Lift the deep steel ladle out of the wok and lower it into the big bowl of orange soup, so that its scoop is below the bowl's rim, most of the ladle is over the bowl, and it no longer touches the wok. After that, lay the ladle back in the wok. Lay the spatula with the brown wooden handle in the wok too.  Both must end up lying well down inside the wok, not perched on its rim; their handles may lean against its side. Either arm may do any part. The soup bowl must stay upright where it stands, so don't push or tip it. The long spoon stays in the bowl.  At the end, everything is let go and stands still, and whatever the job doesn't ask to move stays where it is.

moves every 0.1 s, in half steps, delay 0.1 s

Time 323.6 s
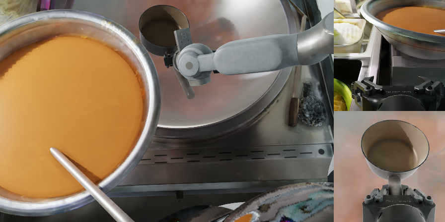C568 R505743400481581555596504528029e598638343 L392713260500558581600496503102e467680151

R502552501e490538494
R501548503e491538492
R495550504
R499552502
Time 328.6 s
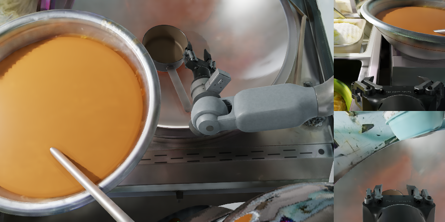C568 R527717396499534594586548483059e614667323 L392713260500558581600496503102e467680151

R567466484506530490493
R584488476499534487493e475666306
R576504478495528490494e466612352
R571504479495524490494
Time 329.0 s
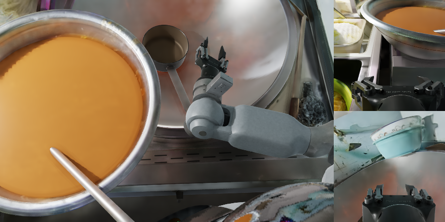C568 R540709393520528594585542469053e612691298 L392713260500558581600496503102e467680151

R570492480496524483500
R554496482496520488500e446548413
R552500481496520488500e445540419
R558494483495522485500
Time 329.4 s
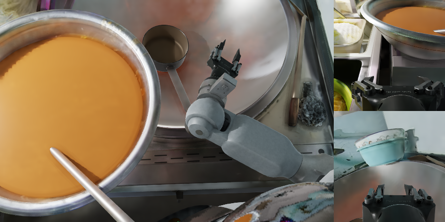C568 R552707390537526589583533456048e603702279 L392713260500558581600496503102e467680151

R553500484494520487500
R531502492498512492500e461516456
R526504493497508493493e463514457
R528506489495510492493
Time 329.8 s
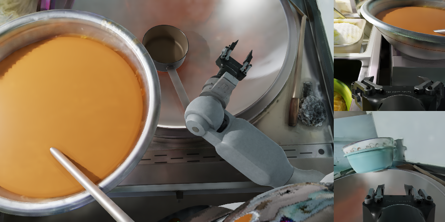C568 R561705387548524584581526447047e595706270 L392713260500558581600496503102e467680151

R529500492497510493495
R522500495499508494500e466508468
R519500496499506494500e458510461
R517510492495506497500
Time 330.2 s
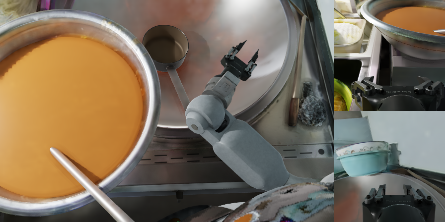C568 R566704386554522581579522442042e590707265 L392713260500558581600496503102e467680151

R518504495498506496500
R517500496499506494500e477504483
R514502497499506494500e472504480
R508508495
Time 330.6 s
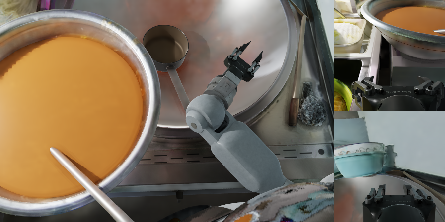C568 R569703385558520579577519439042e587708261 L392713260500558581600496503102e467680151

R504506498
R501504498
R501504498
R500504500
R500504500
hold
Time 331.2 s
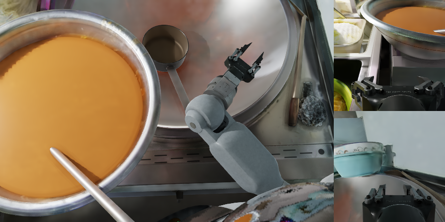C568 R569704385559521578576518438042e585708260 L392713260500558581600496503102e467680151

hold
hold
R504504500498498499500e502500494
R515510498497494498500e509498475
R533518490492490497500e518496450
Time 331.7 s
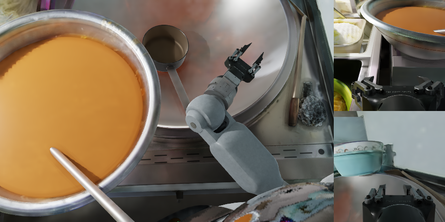C568 R570705385558521579577517439042e585708258 L392713260500558581600496503102e467680151

R547524482489488495500e523490427
R559530474485484493500e529484410
R570534464483480489500e535474394
R581532452481478488500e538462384
